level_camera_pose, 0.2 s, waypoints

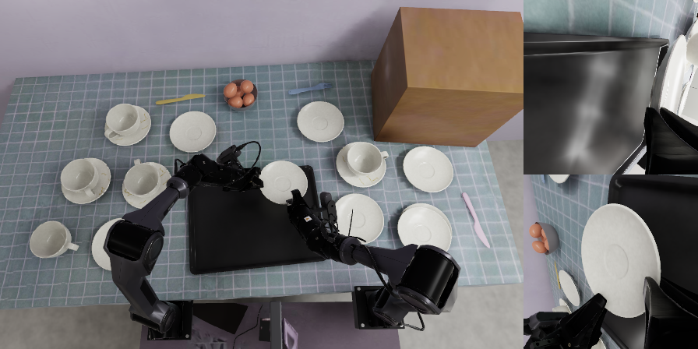R 67 953 288, -27 71 65, 20 71 -68, 4. L -27 952 348, 70 71 6, 70 -71 10, 5. Camera 1033, -2 93 37, 100 2 0
R517738322473571565520571432004 L493738337570571506570429510005

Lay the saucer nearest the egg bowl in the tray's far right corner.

R519739320476569568521572434000 L496739335571570504570429503000
